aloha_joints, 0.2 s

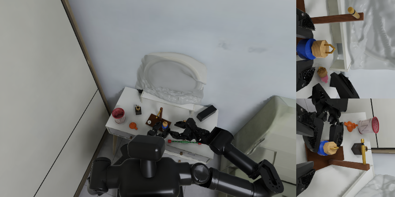R joints 77 -69 -75 -153 -77 32 10, 330 -170 109, 52 65 -56, 78 -62 0, 52. L joints -2 22 -48 -141 19 42 20, 369 -123 69, 75 -64 -19, -65 -76 1, 42. Camera -157 -5 1175, 57 0 -82, -3 -100 -2
[-0.041, 0.377, -0.841, -2.459, 0.338, 0.732, 0.348, 0.51, 1.340, -1.208, -1.310, -2.674, -1.346, 0.560, 0.172, 0.63]

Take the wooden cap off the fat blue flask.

[-0.041, 0.377, -0.841, -2.459, 0.338, 0.731, 0.348, 0.00, 1.331, -1.257, -1.313, -2.677, -1.393, 0.581, 0.102, 0.63]
